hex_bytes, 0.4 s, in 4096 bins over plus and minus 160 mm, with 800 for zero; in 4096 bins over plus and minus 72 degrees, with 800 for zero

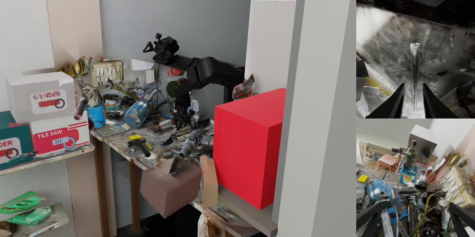R -178 348 2110, -77 36 -53, -63 -30 71, 99. L 12 721 1796, -10 99 -11, 74 0 -67, 26. Camera 740, 0 34 94, 100 0 0

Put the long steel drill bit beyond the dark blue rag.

8008008008008008000217FC802816800800800BC6
